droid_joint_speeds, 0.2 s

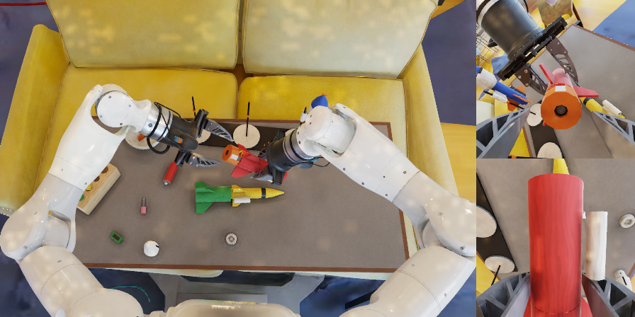R joints -6 -43 -4 -92 -139 -36 -54, 449 -42 382, 3 51 -86, -100 7 1, 42. L joints 34 -44 -40 -79 -23 -22 -79, 456 52 456, -7 -82 -56, -74 42 -53, 60. Camera -14 3 1459, 41 0 -91, 5 -100 2

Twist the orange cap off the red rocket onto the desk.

[0.00, 0.00, 0.00, 0.00, 0.00, 0.00, 0.00, 1.00, 0.02, -0.03, 0.04, -0.01, 0.05, 0.01, 0.07, 0.24]
